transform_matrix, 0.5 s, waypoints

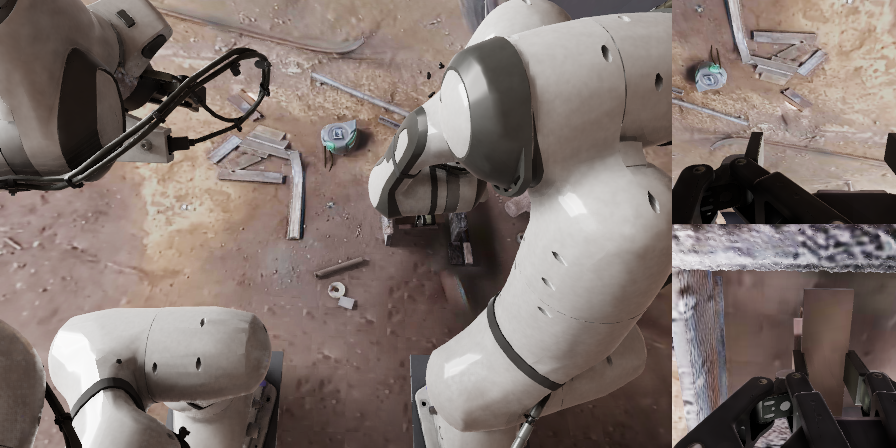R 383 -155 47, -1 -1 -100, -100 -6 1, 33. L 343 269 443, 47 -1 -88, 3 100 0, 89. Camera -114 -2 969, 45 3 -89, 3 -100 -2
right matrix: 0.056 -0.998 -0.011 0.383 -0.998 -0.056 -0.010 -0.155 0.009 0.012 -1.000 0.047; gripper: 0.033
left matrix: -0.883 0.032 0.469 0.343 0.029 0.999 -0.014 0.269 -0.469 0.001 -0.883 0.443; gripper: 0.089

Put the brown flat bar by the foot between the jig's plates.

right matrix: 0.064 -0.998 -0.002 0.390 -0.998 -0.064 -0.001 -0.156 0.000 0.002 -1.000 0.036; gripper: 0.044
